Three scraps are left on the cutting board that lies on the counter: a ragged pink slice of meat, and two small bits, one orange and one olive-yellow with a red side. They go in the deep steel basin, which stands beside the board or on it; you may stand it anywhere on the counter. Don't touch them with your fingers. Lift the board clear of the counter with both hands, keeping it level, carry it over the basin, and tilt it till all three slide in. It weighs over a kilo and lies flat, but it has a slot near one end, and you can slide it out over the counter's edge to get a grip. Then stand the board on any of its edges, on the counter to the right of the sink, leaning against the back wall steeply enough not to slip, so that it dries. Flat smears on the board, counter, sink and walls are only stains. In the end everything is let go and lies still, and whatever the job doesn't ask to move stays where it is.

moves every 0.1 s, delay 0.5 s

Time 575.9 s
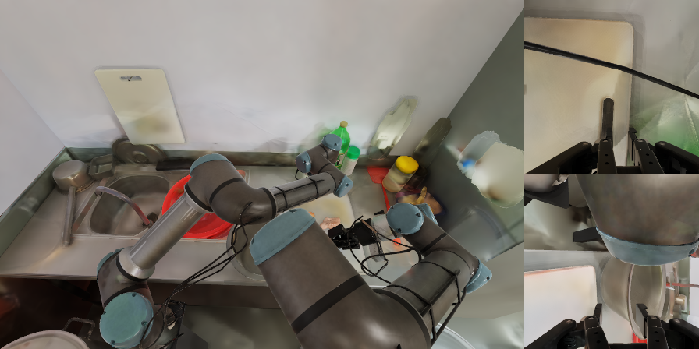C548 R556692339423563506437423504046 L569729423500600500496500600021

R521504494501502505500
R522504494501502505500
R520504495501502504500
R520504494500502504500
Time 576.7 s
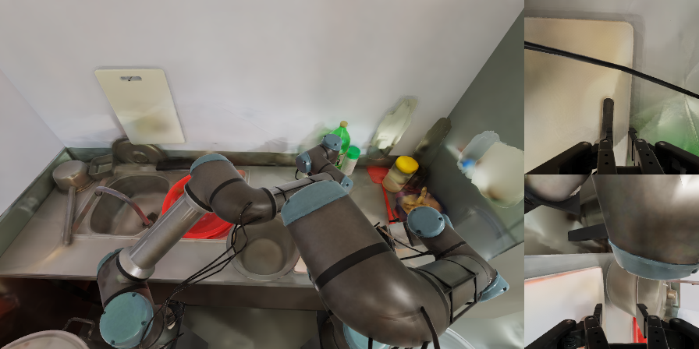C548 R566694336418557508443418505046 L569729423500600500496500600021

R520504494501502504500
R520504493501502504500
R521505493501502505500
R522505492501502505500
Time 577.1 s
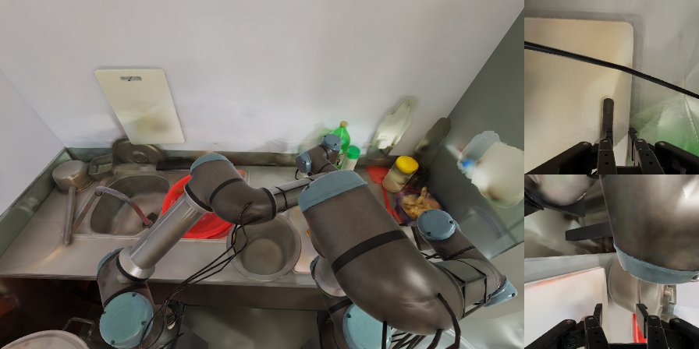C548 R571695335417554510446416506046 L569729423500600500496500600021

R519504493501502505500
R519505493501502505500
R519505493501502505500
R520506492501502505500
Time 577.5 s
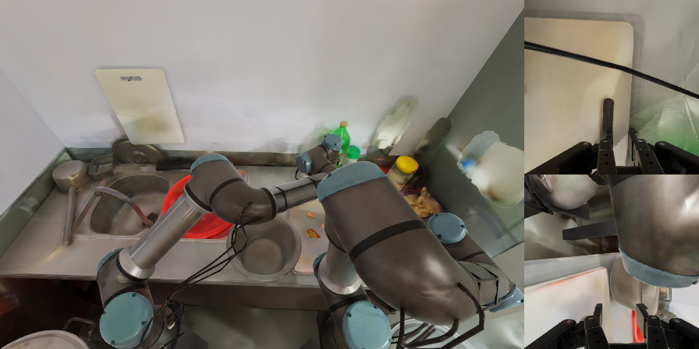C548 R575696333415551511449414506046 L569729423500600500496500600021

R521506492501502505500
R519505493501502504500
R519506492501502504500
R519506492501502505500
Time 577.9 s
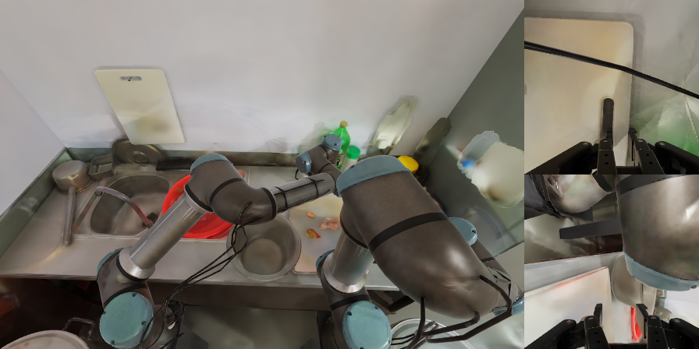C548 R580697332413548513453412506046 L569729423500600500496500600021

R520506491501503505500
R520507491501503505500
R518506492501503505500
R518506491501503505500
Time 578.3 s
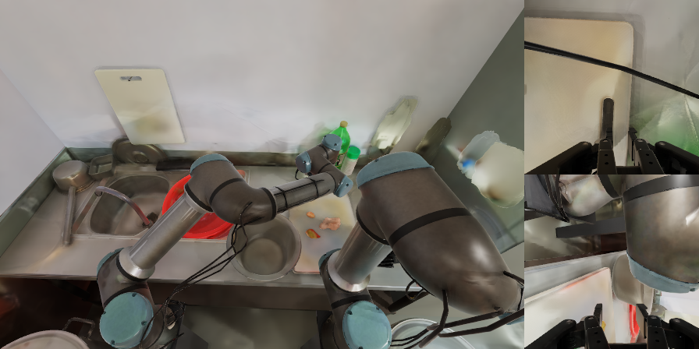C548 R585698330411544515456410506046 L569729423500600500496500600021

R518507491501502505500
R519507490501502506500
R519508489501503506500
R517507491501503505500
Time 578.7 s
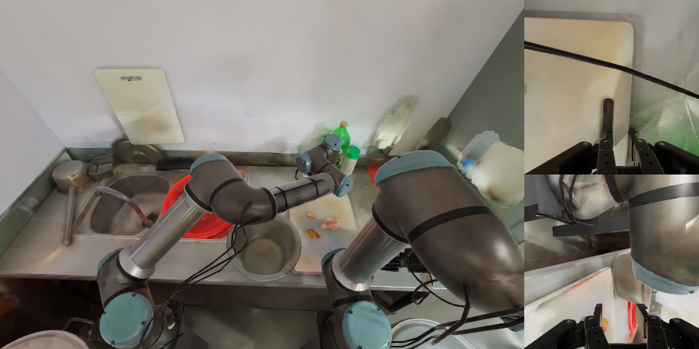C548 R590700328410540517460408506046 L569729423500600500496500600021

R517507490501503505500
R517508490501503505500
R518508489501503505500
R519509489502503506500
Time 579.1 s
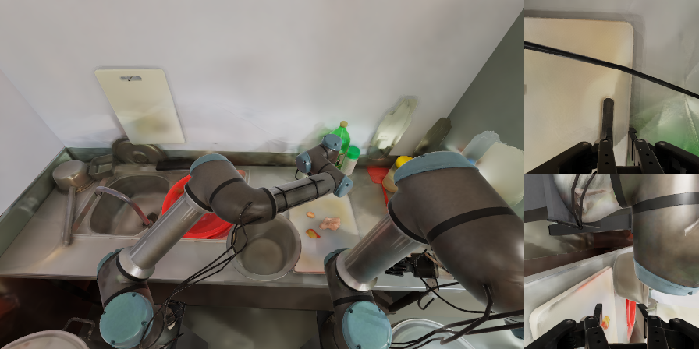C548 R594701326409536519464407506046 L569729423500600500496500600021

R516508490502503505500
R516508490502503505500 L502500498
R516508489502503506500 L503500496
R517509489502503506500 L505500494
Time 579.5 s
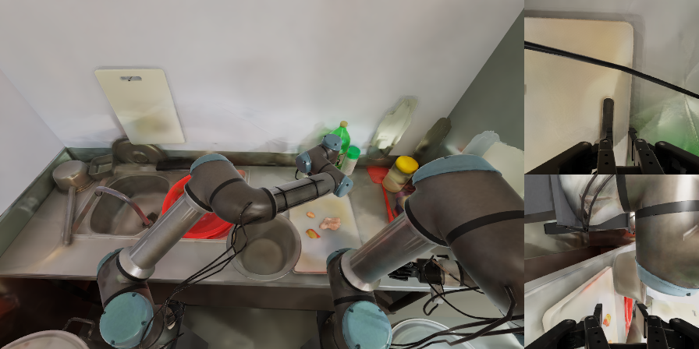C548 R599703323408532522468405506046 L569729423500600500496500600021

R517509488502503506500 L506500492
R515508489501503505500 L506500492
R515509489501503505500 L508500490
R515509488501503506500 L510500487
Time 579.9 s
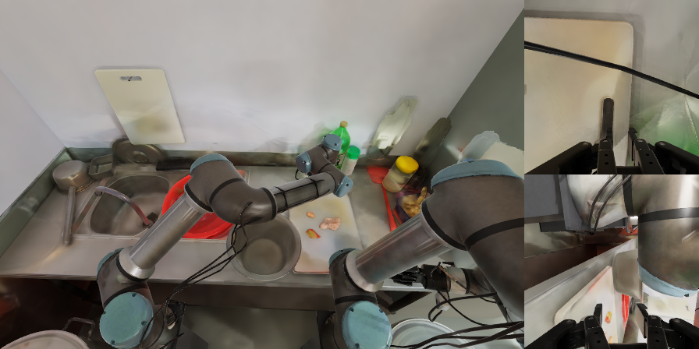C548 R603705321407528525473404506046 L569729423500600500496500600021

R516510488502503506500 L512500485
R517510487502504506500 L513500483
R515509489502503506500 L511500485500501500490
R515509489502503506500 L512500485
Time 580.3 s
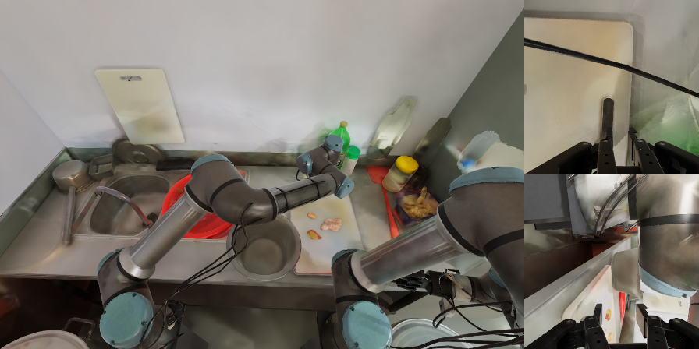C548 R607707318407523527477403505046 L570729422500600500496500600021

R515509488502503506500 L512500484
R515510488502504506500 L513500483
R516510487502504506500 L513500482
R514509489501503505500 L512500484
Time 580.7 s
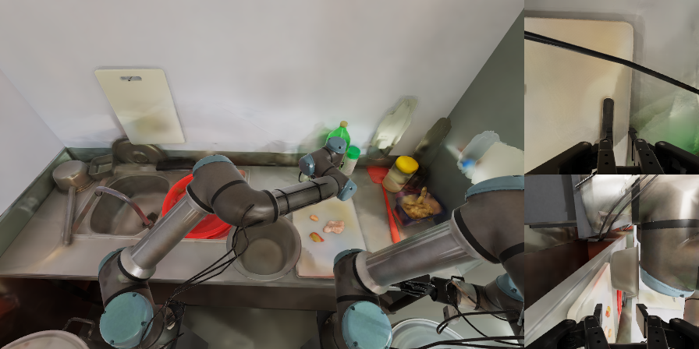C548 R611709315406518530482402504046 L573729418500600500496500600021

R514510489501503505500 L512500484
R515510488501503505500 L512500484
R515511488502503506500 L513500483
R516512487502504506500 L513500483
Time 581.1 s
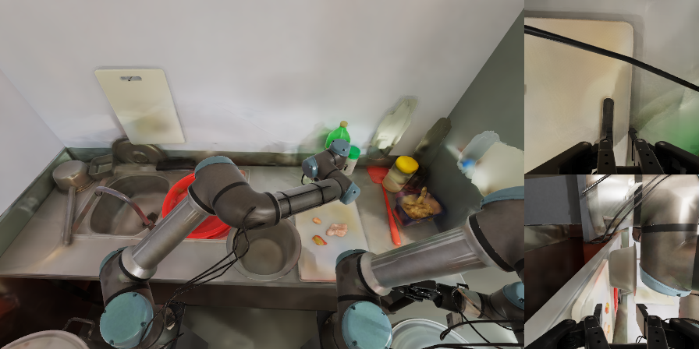C548 R614711312406513533487401503046 L576729415500600500497500600021

R514511489502503505500 L512500485
R512512490501503505500 L512500485
R511513492501503504500 L511500485
R510514493501502504500 L511500485
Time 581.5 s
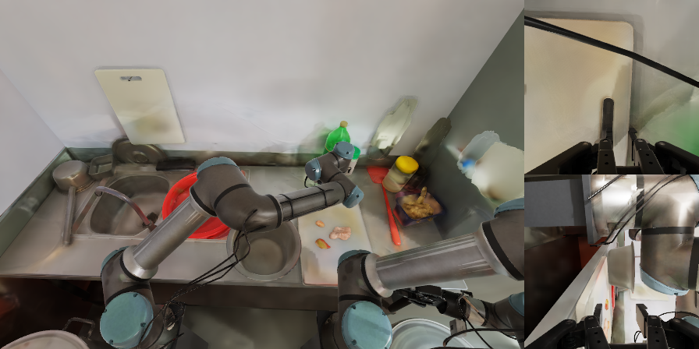C548 R618714309407509535491400502046 L578729411500600500497500600021

R509514493501502504500 L511500486
R508513494501502503500 L510500487
R507513494501502503500 L509500488
R505510496 L508500490
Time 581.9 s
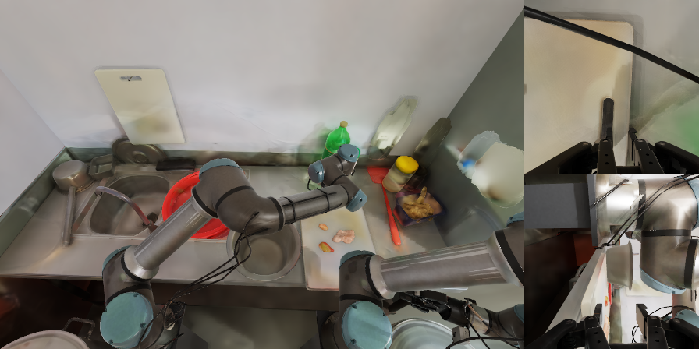C548 R621716307408504538496400501046 L581729408500600500497500600021

R504510497 L507500492
R502510498 L505500493
R501510499 L504500495
R501510500 L503501495
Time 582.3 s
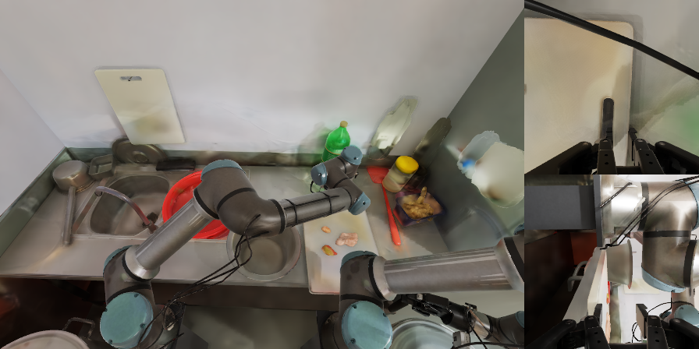C548 R624720305408501540499400500046 L584729405500600500497500600021

R500509500 L503501496
R500509500 L503501496
R500508500 L503501496
R500507500 L503501497
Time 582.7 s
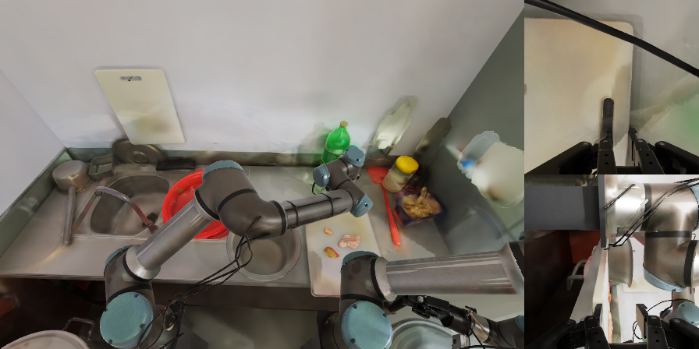C548 R625722304409500540500400500046 L585729403500600500497500600021

R500506500 L502501497
R500506501 L502501497
R500505501 L502502497
R500505501 L502502497
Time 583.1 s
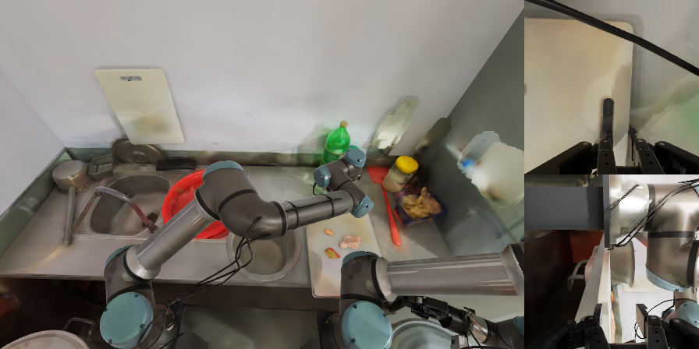C548 R625724304409500540500400500046 L586729402500600500497500600021

R500505501 L501502497500501500490
R500505501 L501502498
R500505501 L501502498
R500505501 L501502498
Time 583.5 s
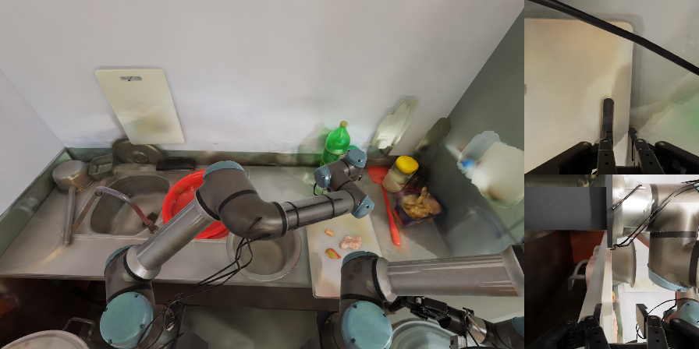C548 R625725304409500540500400500046 L586729402500600500497500600021

R500505501 L501502498
R500505500 L501501498
R500505500
R500504500
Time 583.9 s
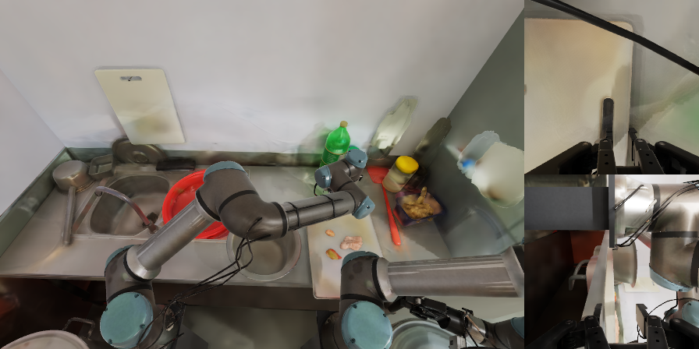C548 R625726304409500540500400500046 L587729401500600500498500600021

R499503501
hold
hold
hold
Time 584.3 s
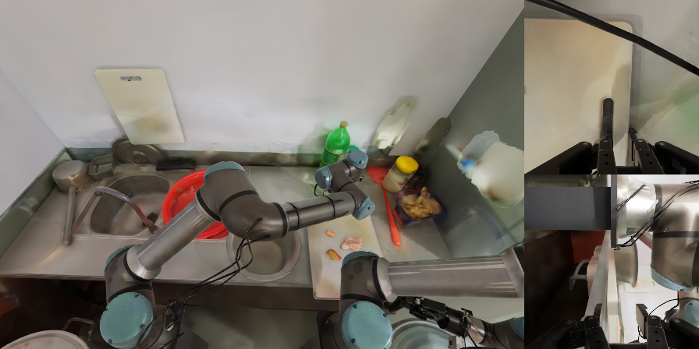C548 R625728304409500540500400500046 L587729401500600500498500600021

hold
R494500503
R489500506
R484500508
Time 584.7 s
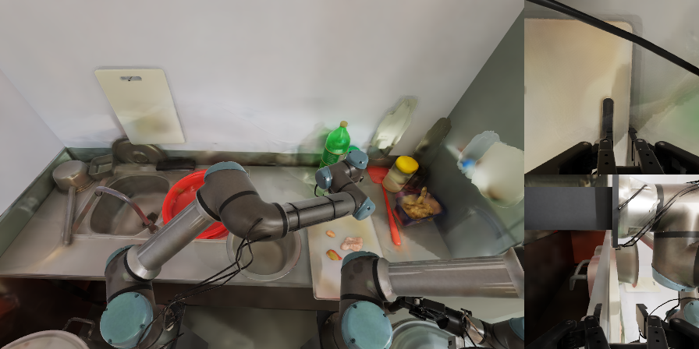C548 R625728304409500540500400500046 L587729400500600500498500600021

R481500510
R482499509
R481499509
R480499509
R479499509
R479499510
R484500507
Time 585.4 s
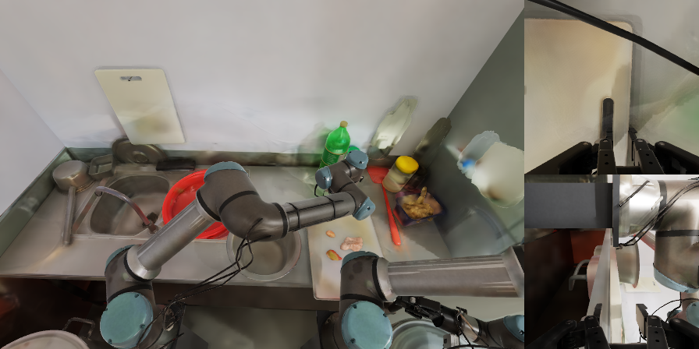C548 R621728306409500540500400500046 L587729400500600500498500600021

R490500505
R494500503500500500460
R498499502500500500460
R499499501500500500460
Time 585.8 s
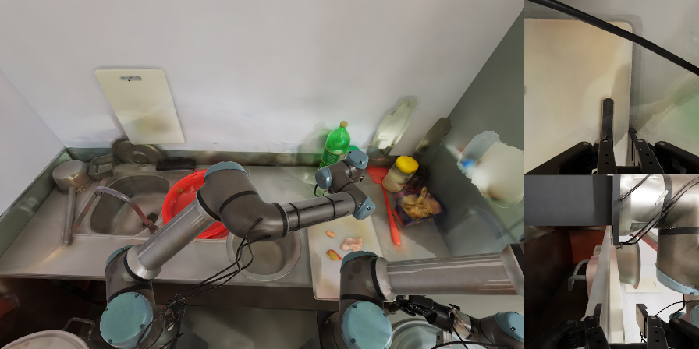C548 R616728308409500540500400500046 L587729400500600500498500600021

hold
R500499500500500500471
R500499500500500500483
R500499500500500500483
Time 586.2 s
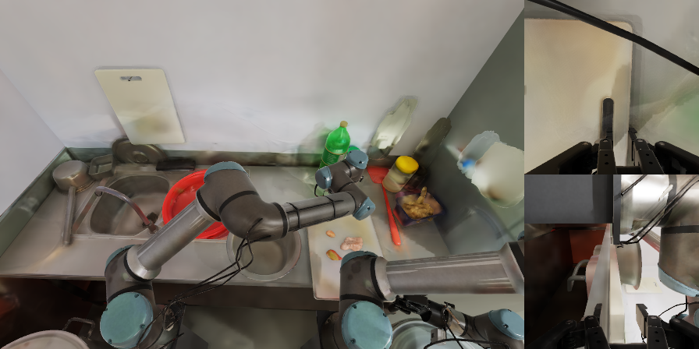C548 R613728309409500540500400500046 L587729400500600500498500600021

R500499500500500500483
hold
hold
hold
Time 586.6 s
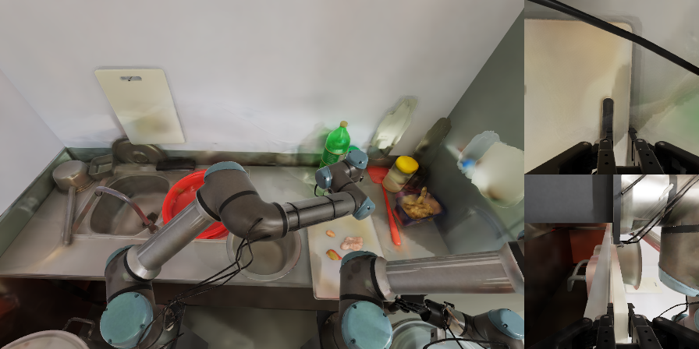C548 R613728309409500540500400500018 L587729401500600500498500600021

hold
R500495500 L500496500
R500489500 L500491500
R500478500 L500480500
R500469500 L500470500
R500463500 L500462500
R500460500 L500458500
R500469500 L500466500
R500478500 L500476500
R500488500 L500485500
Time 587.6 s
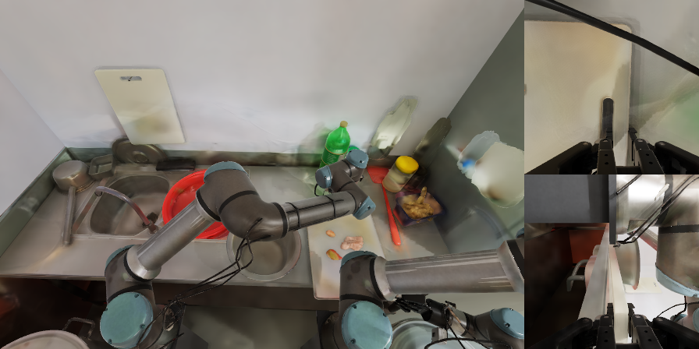C548 R613725309409500540500400500018 L587727401500600500498500600021

R500494500 L500491500
R500497500 L500495500
L500496500
L500497500
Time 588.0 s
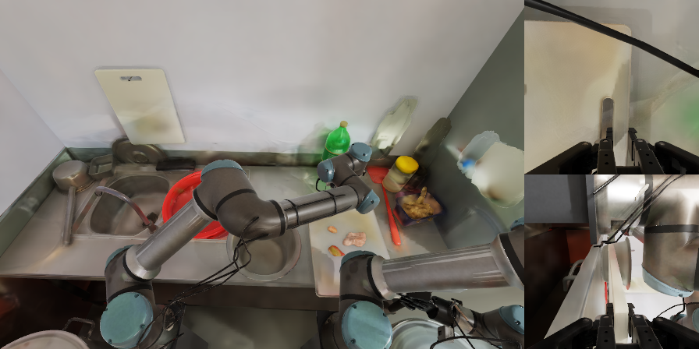C548 R613716309409500540500400500018 L587719401500600500498500600021

L501498500
hold
hold
hold
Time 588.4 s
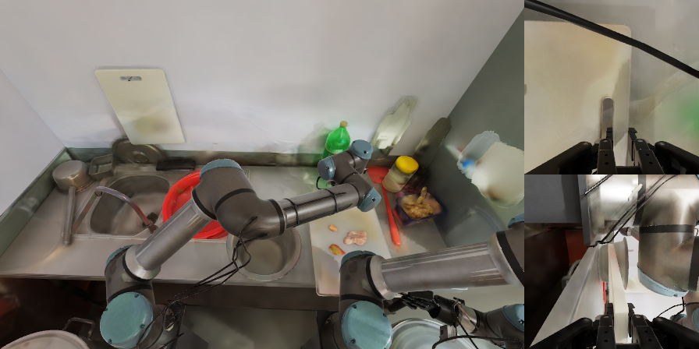C548 R613715309409500540500400500018 L587717401500600500498500600021

hold
hold
hold
R497493508500499500490 L495493508
